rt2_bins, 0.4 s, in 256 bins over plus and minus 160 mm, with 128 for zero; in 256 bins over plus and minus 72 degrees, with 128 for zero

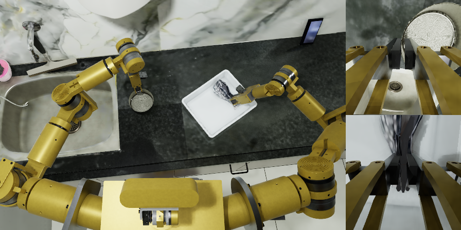R 476 -323 26, 26 23 -94, 64 -77 -1, 10. L 484 134 122, -1 0 -100, -95 -30 1, 5. Camera -34 -29 1328, 31 0 -95, -1 -100 -1

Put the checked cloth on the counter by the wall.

0 133 132 169 128 128 128 255 128 128 128 128 128 128 255
